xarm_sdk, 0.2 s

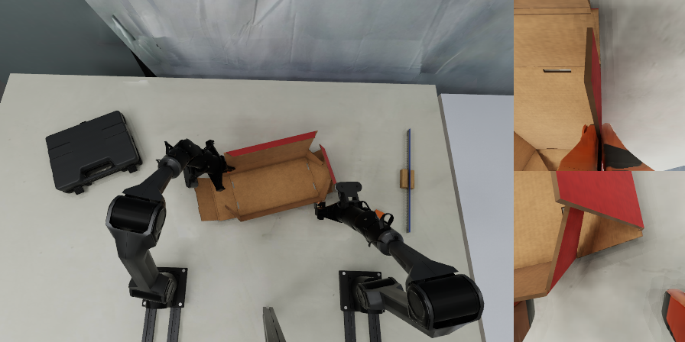R 248 -215 39, 40 20 -89, 8 -98 -19, 95. L 358 114 66, 15 -58 -80, 96 27 -2, 2. Camera 60 22 971, 31 0 -95, 2 -100 0
right.set_servo_cartesian([247.5, -215.1, 38.5, -168.1, -23.9, -0.4])
right.set_gripper_position(810)
left.set_servo_cartesian([358.5, 113.6, 66.4, -178.6, 36.8, 106.3])
left.set_gripper_position(21)

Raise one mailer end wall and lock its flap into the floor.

right.set_servo_cartesian([260.9, -214.1, 46.7, -166.4, -26.1, -5.5])
right.set_gripper_position(813)
left.set_servo_cartesian([353.7, 110.7, 65.4, -178.8, 36.4, 102.7])
left.set_gripper_position(0)
